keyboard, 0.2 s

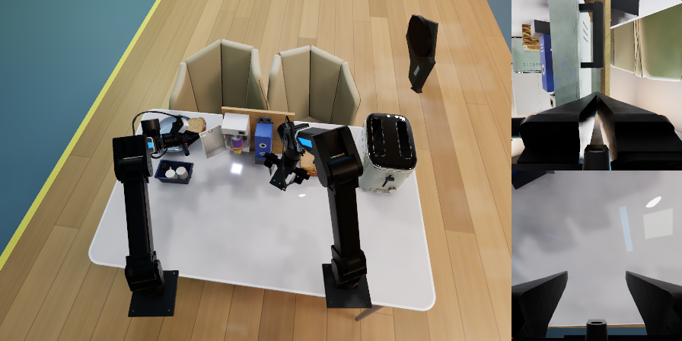R 67 936 561, -23 97 -4, 86 19 -47, 69. L -247 927 754, 87 27 41, -43 -1 90, 0. Camera 1101, -2 84 53, 100 3 0

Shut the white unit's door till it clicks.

L> d11 f3 s23 q3
